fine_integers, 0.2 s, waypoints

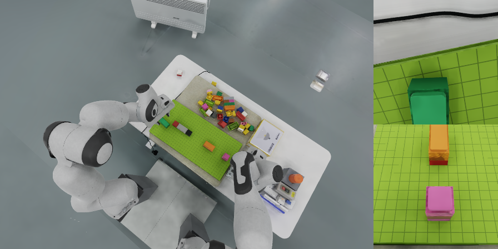R 501 -151 159, -2 41 -91, 100 5 0, 60. L 452 334 107, -5 -35 -94, 99 -16 1, 62. Camera 257 8 1267, 21 16 -96, 61 -79 0
50084,-15060,15873,-19309,-20392,-4108,5995,45247,33373,10654,21919,18593,-3927,6205

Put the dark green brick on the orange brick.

50415,-14903,15509,-19304,-20342,-4148,6213,44875,33487,10700,21974,18730,-3734,6199
